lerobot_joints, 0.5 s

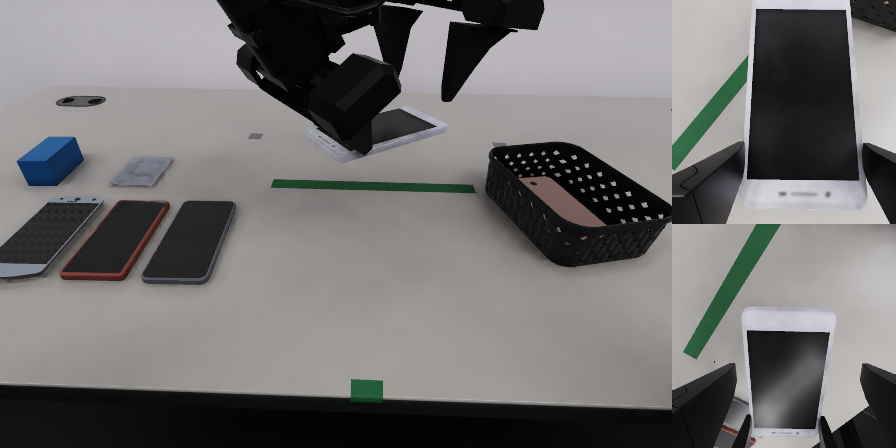R joints 33 126 111 -77 -9 88, 332 -67 174, -9 12 -99, -81 -58 0, 79. L joints -47 98 62 -19 4 9, 284 13 136, 29 -43 -85, -83 -56 0, 71. Camera -100 10 302, 81 1 -59, 2 -100 1
{"right_j1.pos": 32.6, "right_j2.pos": 126.1, "right_j3.pos": 110.8, "right_j4.pos": -76.7, "right_j5.pos": -9.1, "right_j6.pos": 88.3, "right_grip.pos": 99, "left_j1.pos": -47.1, "left_j2.pos": 98.1, "left_j3.pos": 61.5, "left_j4.pos": -18.7, "left_j5.pos": 4.0, "left_j6.pos": 9.2, "left_grip.pos": 89}

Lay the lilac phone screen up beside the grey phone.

{"right_j1.pos": 25.3, "right_j2.pos": 123.8, "right_j3.pos": 106.6, "right_j4.pos": -79.1, "right_j5.pos": -7.2, "right_j6.pos": 59.7, "right_grip.pos": 100, "left_j1.pos": -51.8, "left_j2.pos": 94.0, "left_j3.pos": 47.5, "left_j4.pos": -8.8, "left_j5.pos": -9.6, "left_j6.pos": -13.2, "left_grip.pos": 75}
